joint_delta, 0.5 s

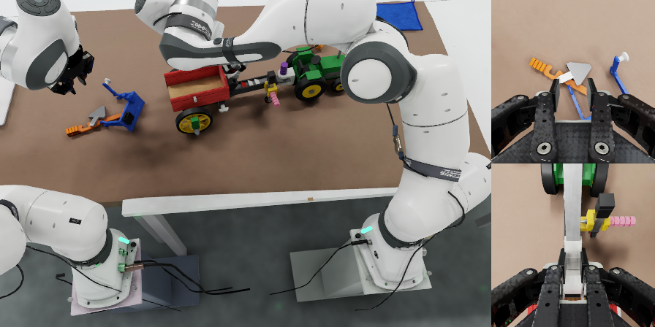R joints 27 41 40 -71 -49 72 143, 460 -7 160, 14 -61 -78, -97 -22 0, 18. L joints -21 -39 9 -156 28 126 -74, 390 444 183, 23 26 -94, 77 -63 1, 35. Camera -235 17 914, 44 -3 -90, -6 -100 0

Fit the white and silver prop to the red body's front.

R504507499504496502502482 L500500500500500500500501
